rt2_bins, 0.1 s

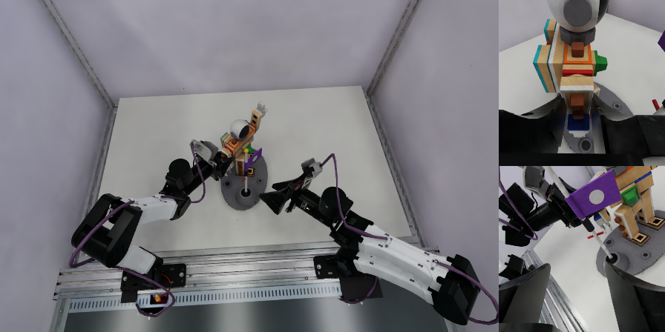R 189 -71 200, 66 75 -4, 62 -57 -54, 78. L 340 57 158, 70 -71 -3, -71 -70 1, 31. Camera -179 4 974, 50 -2 -86, -6 -100 -1

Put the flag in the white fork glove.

0 131 127 130 137 138 133 44 128 128 128 128 128 128 182
